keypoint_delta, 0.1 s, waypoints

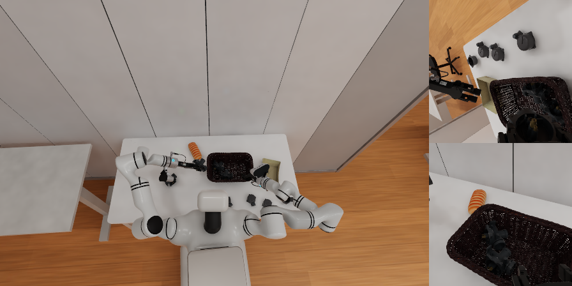R 193 1258 547, -40 70 59, 86 5 52, 51. L -91 1195 553, 80 59 11, -59 75 31, 54. Camera 1444, 0 86 51, 100 0 0

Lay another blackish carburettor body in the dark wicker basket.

R455487502481490479459490494 L514510502526467486477529511
